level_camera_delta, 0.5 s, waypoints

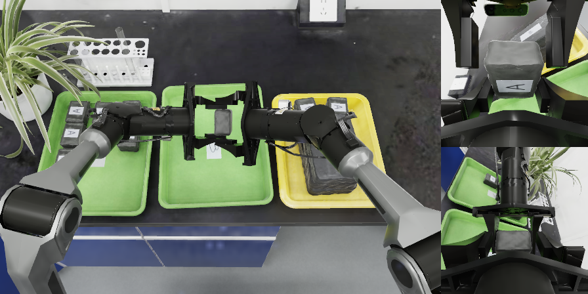R 0 651 412, -77 51 38, 2 -58 81, 70. L -5 692 439, 92 33 21, -2 59 -81, 53. Camera 896, -1 88 48, 100 1 0

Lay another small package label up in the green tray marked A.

R525490492500500499502 L472493493501500501459
